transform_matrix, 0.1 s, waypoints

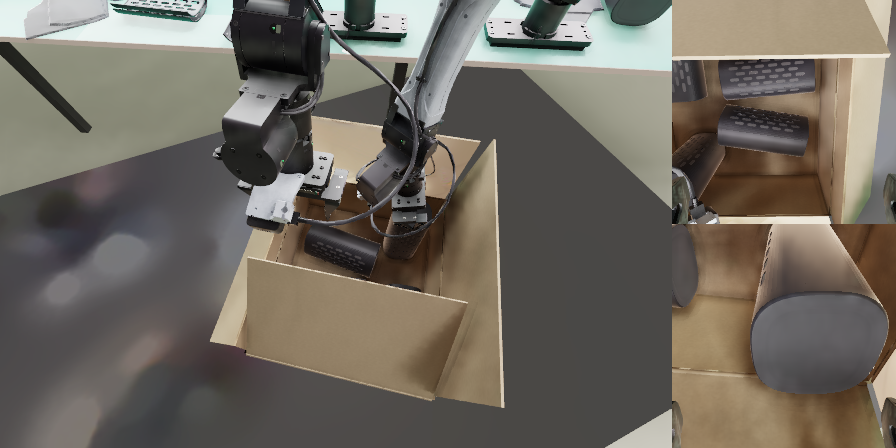R -296 26 -219, -2 -27 -96, 100 0 -2, 98. L -426 244 -29, -17 2 -98, 11 99 0, 98. Camera -664 152 378, 46 6 -88, 10 -99 -1
right matrix: -0.009 1.000 -0.020 -0.296 0.963 0.003 -0.268 0.026 -0.268 -0.021 -0.963 -0.219; gripper: 0.098
left matrix: -0.979 0.109 -0.175 -0.426 0.108 0.994 0.015 0.244 0.175 -0.004 -0.984 -0.029; gripper: 0.098

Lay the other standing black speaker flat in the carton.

right matrix: -0.002 1.000 0.007 -0.281 0.952 0.004 -0.305 0.014 -0.305 0.006 -0.952 -0.230
left matrix: -0.976 0.110 -0.187 -0.428 0.109 0.994 0.018 0.244 0.188 -0.003 -0.982 -0.032
